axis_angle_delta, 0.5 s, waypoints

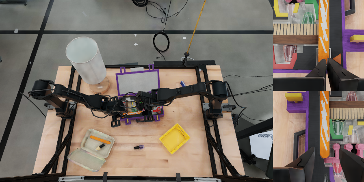R 9 -16 82, -5 42 -90, 99 13 1, 30. L -9 111 63, 6 -44 -89, -99 -13 0, 0. Camera -299 4 1055, 41 1 -91, 1 -100 -1

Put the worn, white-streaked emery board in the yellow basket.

right position: -0.1 0.5 -1.3; rotation: 0.06 0.83 -0.56 0.2; gripper: 3.0
left position: 0.3 -0.2 -0.8; rotation: -0.67 -0.44 -0.59 1.2
